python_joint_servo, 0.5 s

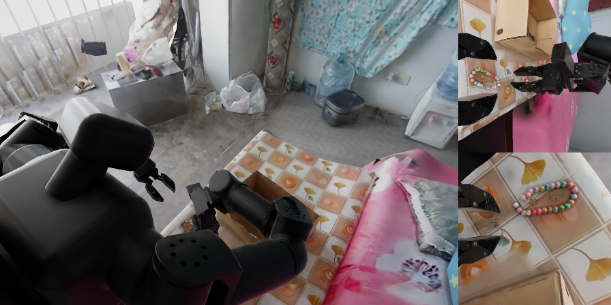R joints -64 -20 93 -95 -122 66 -60, 266 -18 43, 0 1 -100, 84 -54 -1, 8. L joints -26 69 -67 -84 44 -36 -59, 291 189 137, -6 -94 -34, -100 6 0, 20. Camera -53 -360 963, 57 43 -70, 60 -80 0
right.servo_j([-1.116, -0.357, 1.626, -1.657, -2.131, 1.149, -1.056])
right.gripper.move(0.008)
left.servo_j([-0.450, 1.197, -1.171, -1.471, 0.764, -0.620, -1.036])
left.gripper.move(0.020)

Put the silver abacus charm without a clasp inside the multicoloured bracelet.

right.servo_j([-1.095, -0.046, 1.614, -1.334, -2.114, 1.159, -1.046])
right.gripper.move(0.000)
left.gripper.move(0.019)
